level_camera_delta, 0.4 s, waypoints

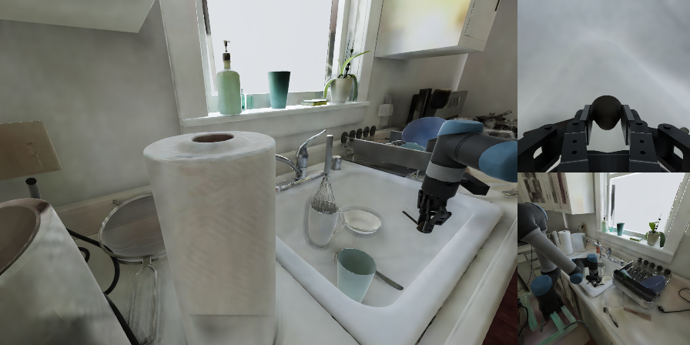R 493 390 522, -1 100 3, -25 2 -97, 27. Camera 521, -1 38 93, 100 2 0

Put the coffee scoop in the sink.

R496545511498500499473
